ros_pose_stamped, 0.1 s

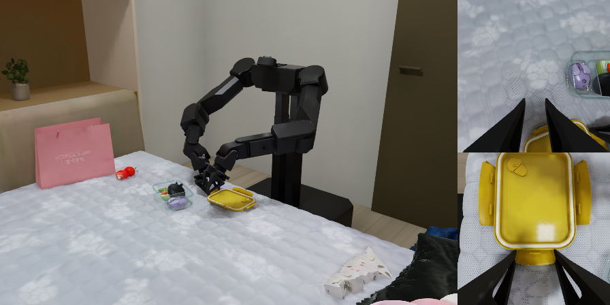R 488 18 19, -2 48 -88, 100 3 -1, 62. L 650 143 118, 56 -19 -81, -32 -95 -1, 33. Camera 1700 1211 818, -70 -63 -34, -67 74 0
right_pose: {position: {x: 0.4876, y: 0.0177, z: 0.0194}, orientation: {x: -0.675, y: -0.694, z: -0.171, w: 0.182}}
right_gripper: {position: 0.0618}
left_pose: {position: {x: 0.6502, y: 0.1427, z: 0.1181}, orientation: {x: 0.937, y: -0.156, z: 0.308, w: 0.048}}
left_gripper: {position: 0.0327}

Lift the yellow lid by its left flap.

right_pose: {position: {x: 0.4813, y: 0.0232, z: 0.0596}, orientation: {x: -0.674, y: -0.693, z: -0.177, w: 0.187}}
right_gripper: {position: 0.0208}
left_pose: {position: {x: 0.6508, y: 0.1446, z: 0.1169}, orientation: {x: 0.938, y: -0.153, z: 0.308, w: 0.046}}
left_gripper: {position: 0.0321}
